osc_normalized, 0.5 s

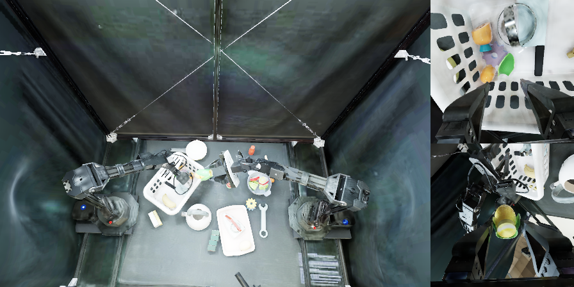R 123 21 284, 1 86 -52, -69 -36 -62, 43. L 208 201 76, 13 -11 -99, -78 60 -17, 47. Camera -228 1 1248, 45 0 -89, 2 -100 1

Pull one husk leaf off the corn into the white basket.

[-0.004, 0.002, -0.006, 0.000, 0.000, 0.000, 1.00, -0.008, -0.016, -0.038, -0.005, 0.048, -0.008, -0.57]
